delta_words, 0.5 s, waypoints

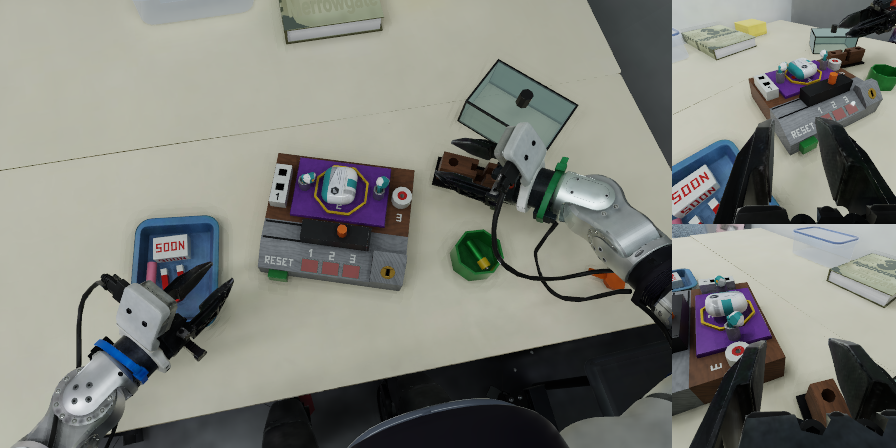R 148 578 302, -82 31 49, 50 -4 87, 42. L -138 561 143, 58 25 77, 80 0 -60, 26. Camera 686, 0 94 35, 100 0 0

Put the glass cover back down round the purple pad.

R right 110 down 5 away 70 tipnear 9 cw 43 tipright 1 close 1 L near 1 tipaway 0 close 1
